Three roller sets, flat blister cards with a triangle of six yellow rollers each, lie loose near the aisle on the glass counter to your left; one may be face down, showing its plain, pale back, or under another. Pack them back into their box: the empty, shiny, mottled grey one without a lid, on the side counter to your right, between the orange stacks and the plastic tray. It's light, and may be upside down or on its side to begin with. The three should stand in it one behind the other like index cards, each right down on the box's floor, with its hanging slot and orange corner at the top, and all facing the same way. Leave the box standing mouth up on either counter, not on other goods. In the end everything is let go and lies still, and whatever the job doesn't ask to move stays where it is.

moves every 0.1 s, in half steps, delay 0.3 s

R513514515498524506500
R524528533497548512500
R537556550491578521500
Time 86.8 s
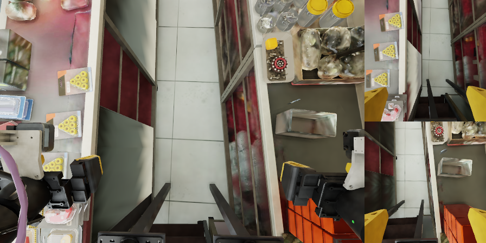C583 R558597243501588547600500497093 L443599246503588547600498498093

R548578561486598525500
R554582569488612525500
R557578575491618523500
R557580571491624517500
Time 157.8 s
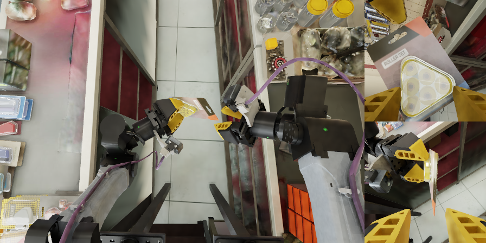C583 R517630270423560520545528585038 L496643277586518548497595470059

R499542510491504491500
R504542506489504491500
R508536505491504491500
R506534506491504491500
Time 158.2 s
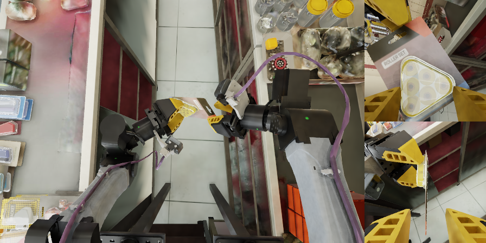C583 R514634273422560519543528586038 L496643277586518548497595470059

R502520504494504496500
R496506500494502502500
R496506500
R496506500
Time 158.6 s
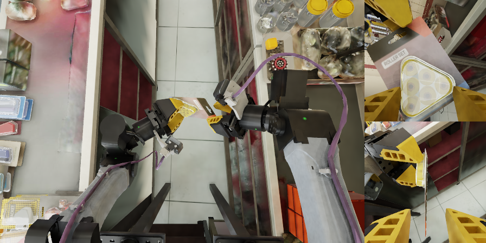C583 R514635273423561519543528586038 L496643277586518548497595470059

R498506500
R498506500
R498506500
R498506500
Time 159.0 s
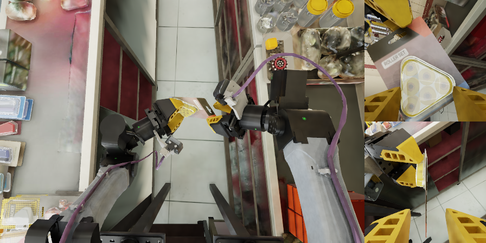C583 R513635273423560519544529585038 L496643277586518548497595470059

R498506500
R498508500
R498508500
R500506500
R500506500
R500506500
R500506500
R500506500
R500508500
R500506500
R500506500
R500506500
R500506500
R500506500
R500506500
R500506500
R500506500
R500506500
R500506500
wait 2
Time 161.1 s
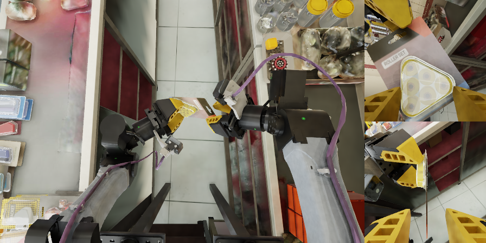C583 R513635273423560519544530585038 L496643277586518548497595470059

hold
hold
R500500500500500500462
R500500500500500500462
R500500500500500500485
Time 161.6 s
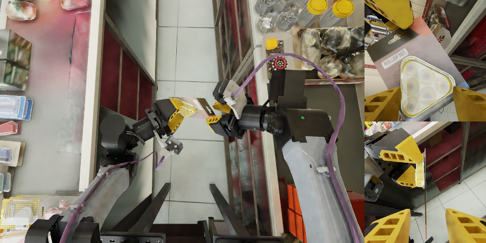C583 R513635273423561518544531585038 L496643277586518547497595469059

hold
hold
hold
hold
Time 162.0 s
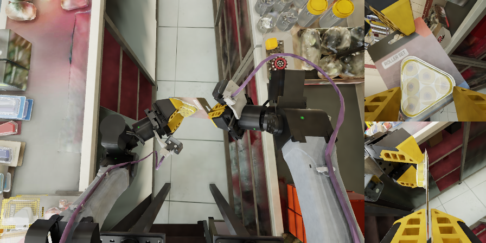C583 R513635273422560518543531585002 L496643277586518548497595469059

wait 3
R500500500 L500500500500500500526
L500500500500500500526
L498504496498500500517
L495506490498502500500
R506498496498498500498 L484504471496506500500
R513496491496496498498 L473502452494508500500
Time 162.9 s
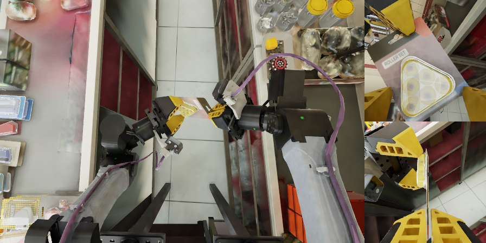C583 R513635273422560518544531584002 L496643277586518548497595469083

R543500487487504489498 L448494433492512499500
R569500486481510479498 L429492422490514499500
R617478481474532468498 L408486440492512497500
R650462471467552460498 L397484456492510497500
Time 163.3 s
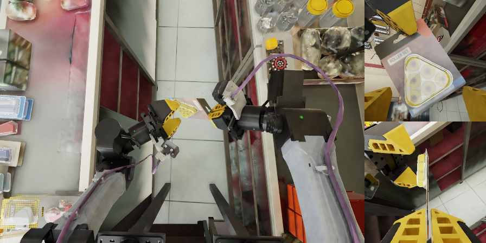C583 R513636272422561516543533584002 L492643273586518548498595469083

R669454449459568454498 L413482479496508496500
R674442433459576450498 L432474500500506498500
R672428423461580450498 L470480498502508496500
R669428421463584450498 L494490492498510496500
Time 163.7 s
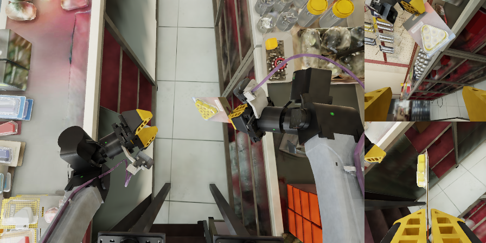C583 R530637271434573519561538570002 L474638268584519550498595469083

R667438421461588450498 L505498488496510494500
R667450421459590452498 L505496492498508494500
R666448424461590452498 L504492496498506496500
R668444425465592452498 L504492496500506496500
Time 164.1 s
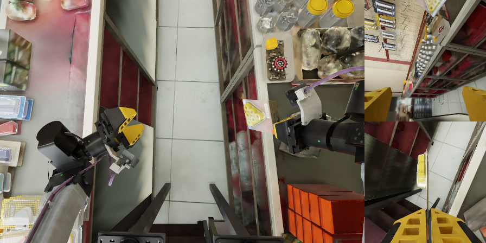C583 R557631263460588525590531532002 L468636269584518551497595470083

R651456440471580460498 L504492496500506496500
R633476456474568468498 L504492496500506496500
R590506472475544480498 L504492496500506496500
R559524484477526489498 L504492496500506496500
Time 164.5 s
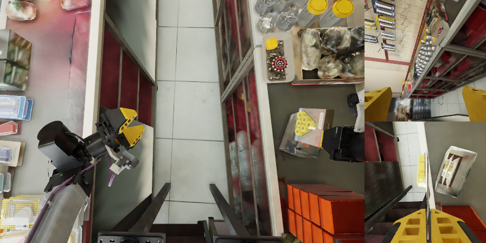C583 R582623256490597522598513486002 L468636268584519550497595470083

R531520486482514493498 L504492496500506496500
R521510485488508495498 L504492496500506496500
R517494487492504493498 L502494498500506496500
R515486485495504490498 L502494500
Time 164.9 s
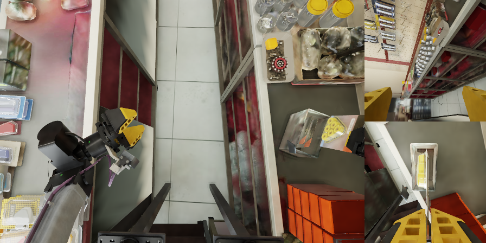C583 R594626254500599513593505464002 L468636268585518550497595470083

R515486485495502490498 L500498500
R515486485495502490498
R515486485495502490498
R515486485495502490498
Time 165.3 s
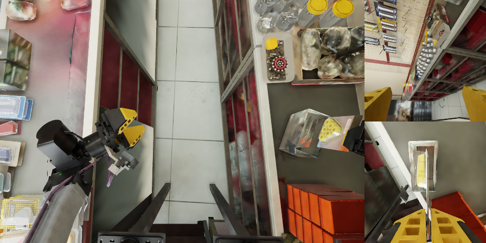C583 R594628254499599511593505463002 L468635268586517548498596471083

R515486485495502490498
R513486487496502492498
R509486489498502494498
R506488494
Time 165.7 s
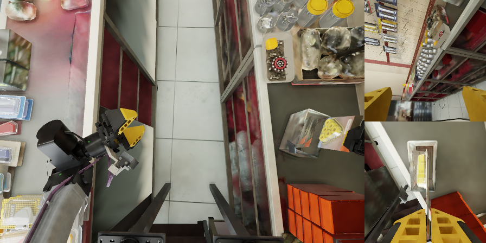C583 R595628254500599510593504463002 L469635268586517548498596470083

R504492494 L500504502
R504492494 L500504500
R504492494 L500504500
R504492496 L500504500
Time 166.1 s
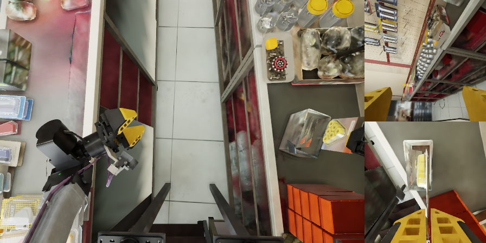C583 R596627253502600509593501462002 L468634268586517548498596471083

R504492496 L500504500
R502492496 L500504500
R502492496 L500504500
R502492496 L500504500
R502492496 L500504500
R502492496 L500504500
R502492496
R502492498 L500504500
R502492498
R502494498
R502494498
R502494498
R502494498
R504504504
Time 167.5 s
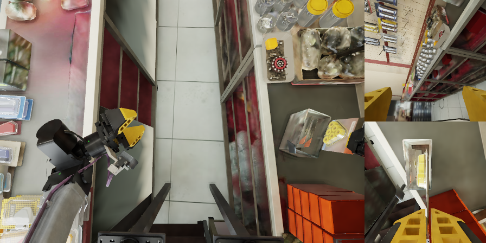C583 R596627252502600509593501462002 L468635268586517548498595470083

R507514510500500498498
R507538518496498498498
R510560525494498500498
R512584529492498502498
R514598531490500505498
R512606529494500500498
R510606531
R501608522
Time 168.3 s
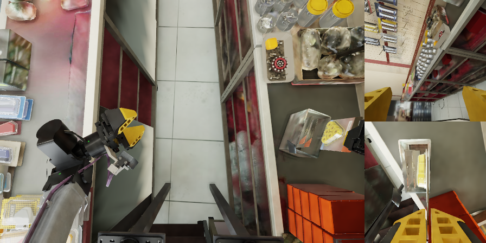C583 R597632254502600505592500462002 L468635268586517548498595470083

R495610520500498496498
R489602515
R489590513498498496498
R491570513
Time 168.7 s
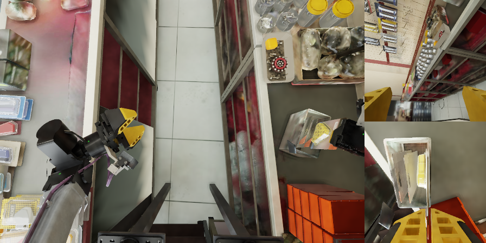C583 R598647255501600502592500461002 L468635268586517548498595470083

R493558510500498498498
R492544506
R490538505498498500498
R490532505
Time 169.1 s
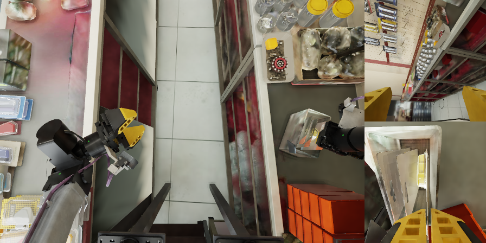C583 R597657255501600500592499461002 L468635268586517548498595470083

R490528503
R492524499494498502498
R494518492494500504498
R494518494494500504498
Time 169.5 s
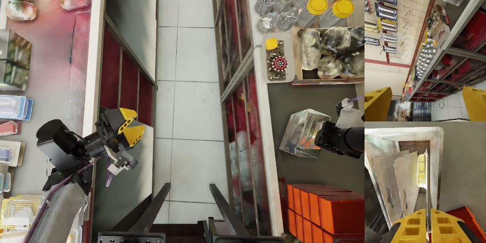C583 R597659255502600501592499461002 L468635268586517548498595470083

R494516494494500504498
R492516495494498504498
R492516495494498504498
R492516497494498504498
R492516497494498504498
R492516497494498504498
R492516497494498504498
R492514497494498502498
R494512496
R496508496
R496508496
R496508496
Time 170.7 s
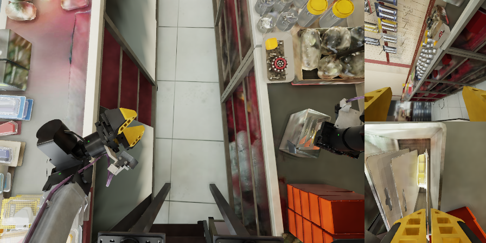C583 R597660255501600500592499461002 L468635268586517548498595470083

R496508496
R496508496
R496508496
R496506496
R496506498
R496504498
R496502500
R496502500
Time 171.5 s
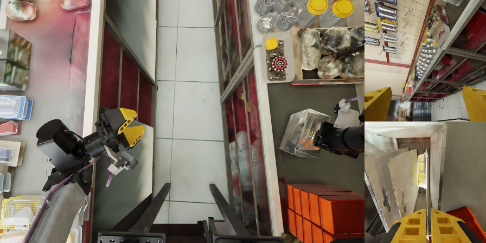C583 R597661254501600499592498461002 L468635268586517548498595470083

R496502500
R496502500
R496502500
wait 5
R500500500500500500514
R500500500500500500508
R496490498500500500505
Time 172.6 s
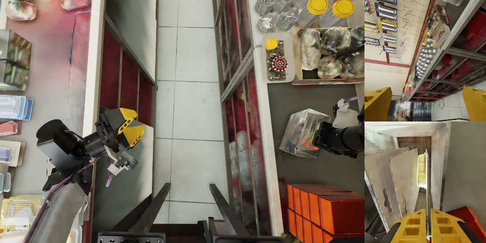C583 R596661254501600498592498461002 L468635268586517548498595470083

R492480497
R488460495498500502500
R490442495498502502500
R490416503510502495540
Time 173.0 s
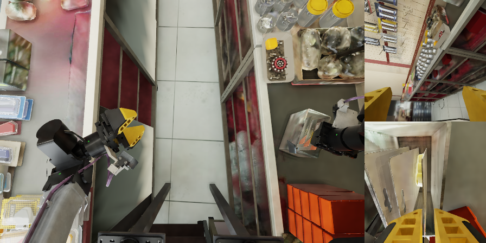C583 R596661254501600498592498461010 L468635268586517548498595470083

R493402508519504489540
R475390492529504482531
R465376480539502478511
R464396472535502480506
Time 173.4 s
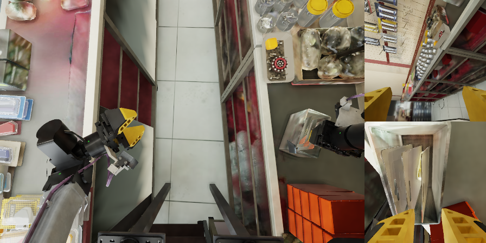C583 R595656254500600497592499462039 L468635268586517548498595470083

R475424482529502484500
R494462496517502489500
R500488504512502493500
R504490508510502493500
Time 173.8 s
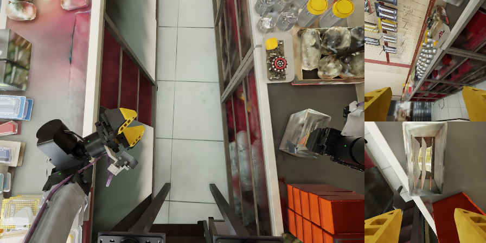C583 R589640250508599509592496462059 L468635268586517548498595470083

R506488508512502493500
R507486510512502493500
R507488510512502493500
R507486510512502493500
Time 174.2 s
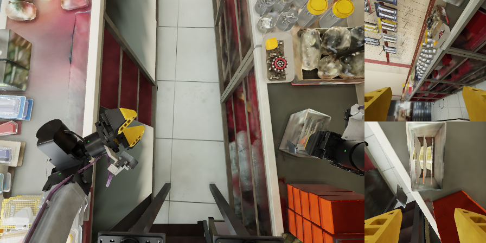C583 R587639249509599511592496462059 L468635268586517548498595470083

R507486510512502495500
R507486510512502495500
R507486510512502495500
R507486510512502495500
R507486510512502495500
R504488508512502495500
R504488506510502495500
R502488504508502498500
R502490504
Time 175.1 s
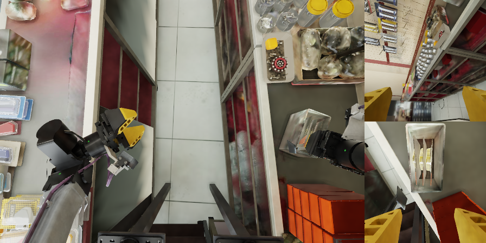C583 R588639250510599512592496461059 L468635268586517548498595470083

R502494502
R502494502
R502494502
R502494500
